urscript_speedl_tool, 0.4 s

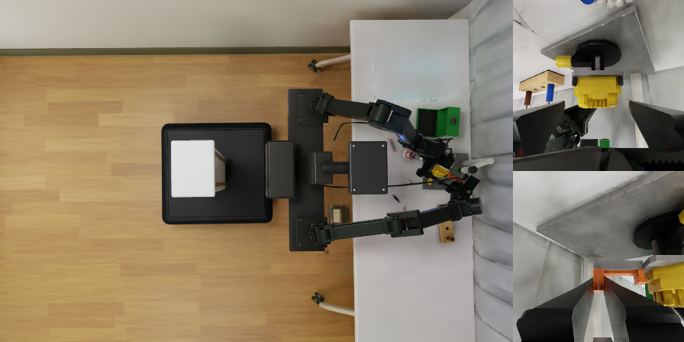R 854 1905 -1, 36 71 60, -86 0 52, 10. L 762 1882 62, 67 61 -42, 53 0 85, 84. Camera 1983, 2 100 2, 100 -2 0

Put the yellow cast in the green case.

speedl(in_tool([0.000, 0.000, 0.000, 0.00, 0.00, 0.00]), a=5) # right
rq_move(255) # right
speedl(in_tool([0.002, 0.001, 0.058, -0.03, 0.00, -0.01]), a=5) # left
rq_move(105) # left
